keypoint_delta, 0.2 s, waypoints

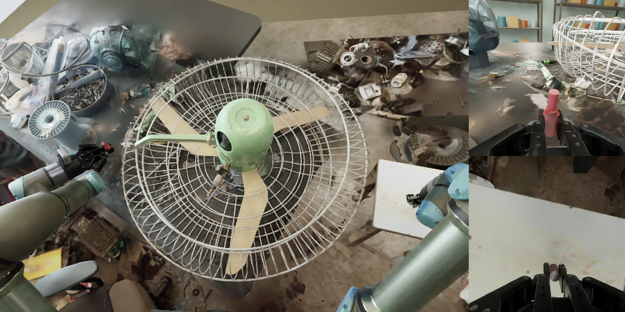R 526 1206 290, 0 100 -1, -100 0 5, 16. L -590 985 479, 66 41 64, 70 -1 -72, 17. Camera 1021, -12 91 39, 99 13 0

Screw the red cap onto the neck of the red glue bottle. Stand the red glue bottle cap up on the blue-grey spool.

R502448500479500502510499501 L465460466489499512512499488
